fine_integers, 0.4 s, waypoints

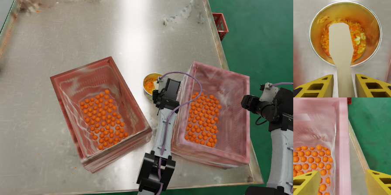R 452 -357 276, 66 -21 -72, -30 -95 0, 53. L 550 37 155, 64 3 -77, 4 -100 -1, 25. Camera 147 199 941, 43 -11 -89, -4 -99 10
45235,-35717,27579,27808,-4234,11193,5254,55008,3739,15530,-29360,-596,-10609,2528

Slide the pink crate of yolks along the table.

45232,-35696,27601,27817,-4218,11219,5198,57138,3756,14643,-29199,-454,-11132,2116
